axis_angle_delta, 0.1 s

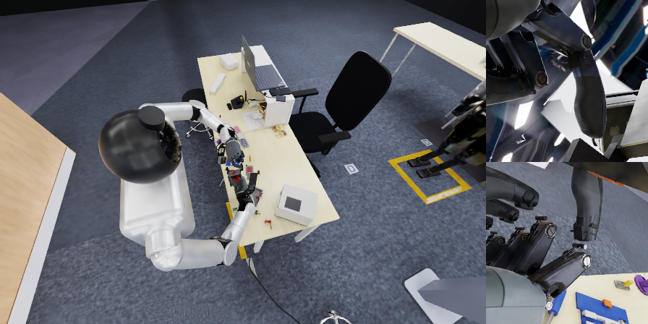R 290 30 210, -66 55 51, 46 83 -30, 43, tips 22 89 51, 7 154 133, -22 86 78, -43 102 82, -63 120 75. L 356 54 247, 58 -54 -61, 45 84 -31, 34, tips 20 -58 60, 15 -138 137, -18 -101 59, -38 -117 63, -56 -130 67. Camera 177 -462 1081, 19 52 -83, 94 -34 0

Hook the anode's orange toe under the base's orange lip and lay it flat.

right position: 0.0 0.0 0.0; gripper: 0.0; index: 0.0 -0.1 0.0
left position: 0.0 -0.2 -0.1; rotation: 0.21 -0.54 -0.81 0.4; gripper: 3.1; thumb: 0.0 0.0 0.0; index: 0.0 0.0 0.0
